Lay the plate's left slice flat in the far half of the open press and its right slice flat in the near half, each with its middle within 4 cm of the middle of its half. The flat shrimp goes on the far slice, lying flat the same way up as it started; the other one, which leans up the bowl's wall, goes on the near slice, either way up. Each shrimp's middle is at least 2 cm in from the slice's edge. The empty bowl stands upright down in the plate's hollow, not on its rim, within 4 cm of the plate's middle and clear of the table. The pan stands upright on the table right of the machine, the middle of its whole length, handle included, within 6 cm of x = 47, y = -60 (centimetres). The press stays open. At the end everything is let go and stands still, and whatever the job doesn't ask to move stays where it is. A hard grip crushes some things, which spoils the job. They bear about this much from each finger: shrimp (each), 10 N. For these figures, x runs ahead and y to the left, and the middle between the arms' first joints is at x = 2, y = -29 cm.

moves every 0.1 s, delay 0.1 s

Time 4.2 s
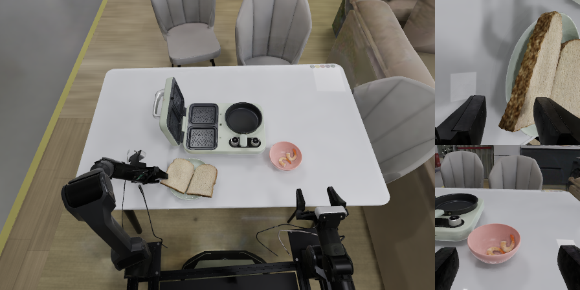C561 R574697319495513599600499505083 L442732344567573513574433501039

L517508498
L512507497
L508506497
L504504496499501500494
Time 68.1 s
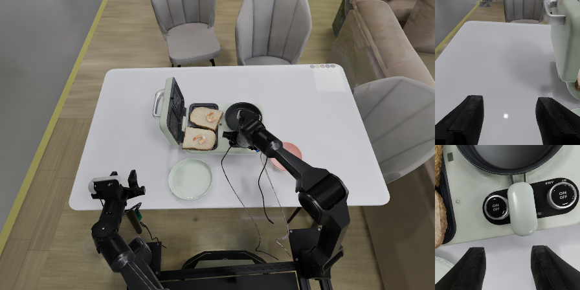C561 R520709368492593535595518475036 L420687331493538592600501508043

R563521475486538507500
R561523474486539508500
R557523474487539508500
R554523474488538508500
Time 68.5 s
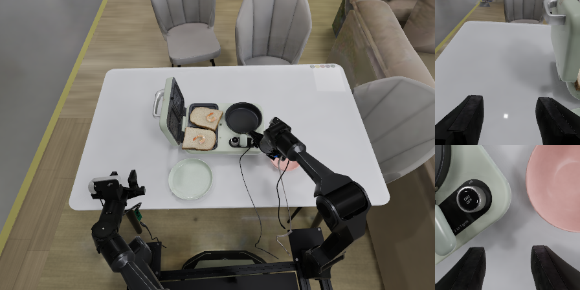C561 R541712362498596527574520435036 L420687331493538592600501508043

R549521475488537507500
R545521475488535507500
R538519476489531507500
R532518477489527506500
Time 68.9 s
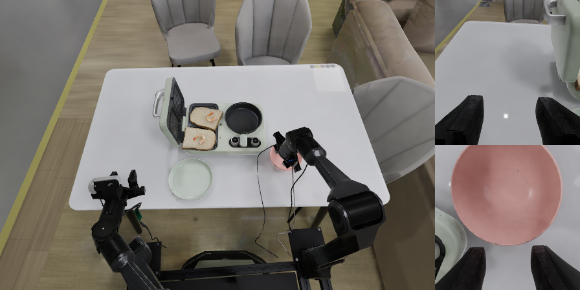C561 R557715356499598521539519410036 L420687331493538592600501508043

R524516480489522505500
R519516482490518504500
R510515484490511503500
R504515485491506502500
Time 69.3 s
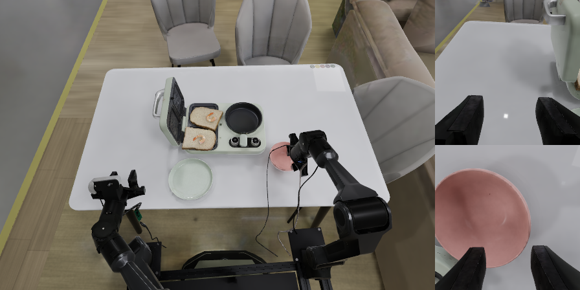C561 R566716353499598519516519403036 L420687331493538592600501508043

R500514486491503502500
R500514486491502501500
R500514486491502501500
R500514486491501501500
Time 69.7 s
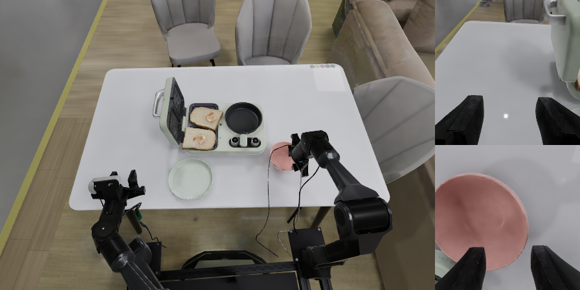C561 R566716353498598518514518403036 L420687331493538592600501508043

R500513488492501501500
R500510492495501500500
R500507495497500500500
R500504498
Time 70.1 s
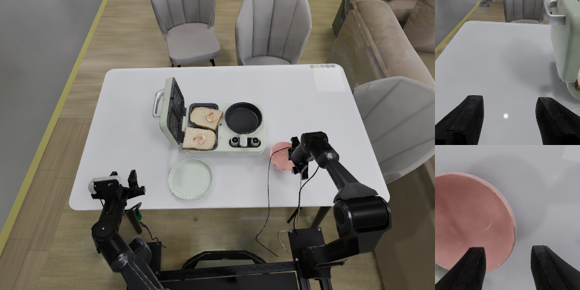C561 R566718350498599513512513402036 L420687331493538592600501508043

hold
hold
hold
hold
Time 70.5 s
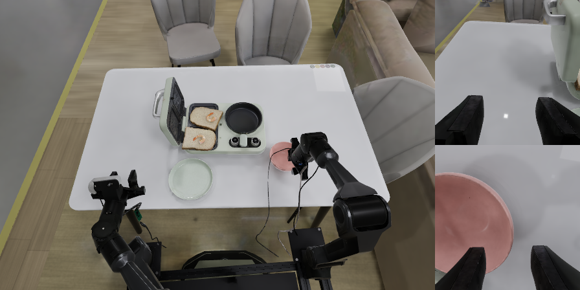C561 R566719350498599512512512401036 L420687331493538592600501508043

R501511499
R502522499
R501529501
R500529505
R499526507
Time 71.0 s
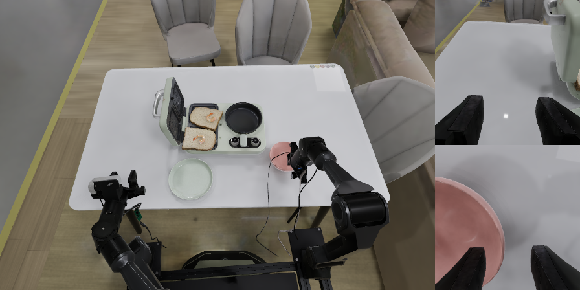C561 R567726348498600509512509401036 L420687331493538592600501508043

R499524507
R499515506502499500465
R499506505502499500465
R499500504502500500480
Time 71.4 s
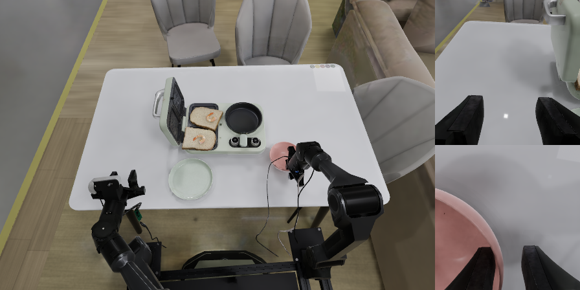C561 R567733349498600509512509401013 L420687331493538592600501508043

R499499504502500500495
R499499503502500500495
R499500503502500500495
R499493503
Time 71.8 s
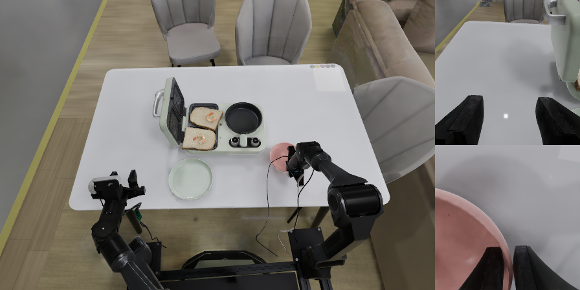C561 R567734349498599510512510401006 L420687331493538592600501508043

R499486502
R500477502
R499469502
R499468502
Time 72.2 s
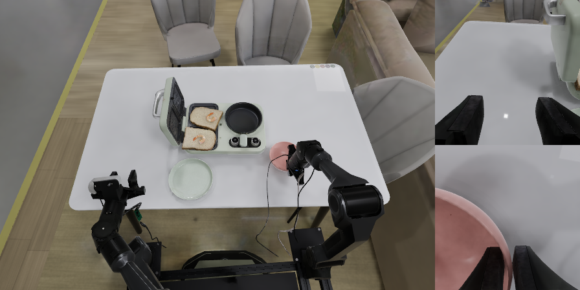C561 R567731350498599511512511401006 L420687331493538592600501508043

R500470502
R500479502
R500486502
R500491501
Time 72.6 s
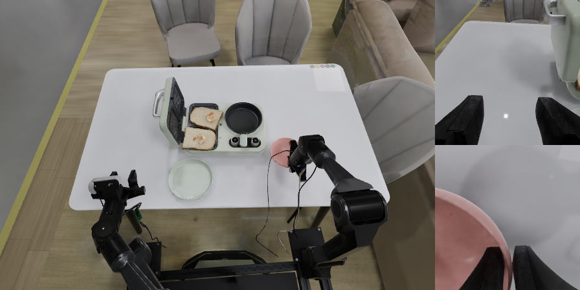C561 R567724350498599510512510401006 L420687331493538592600501508043

R500492501
R500492502
R500492502
R500493502
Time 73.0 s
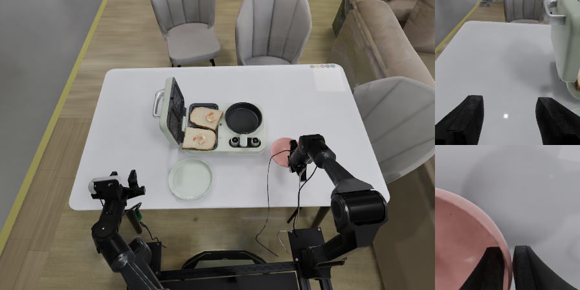C561 R567724350498599511512511401006 L420687331493538592600501508043

R500496501
R500498501
hold
hold
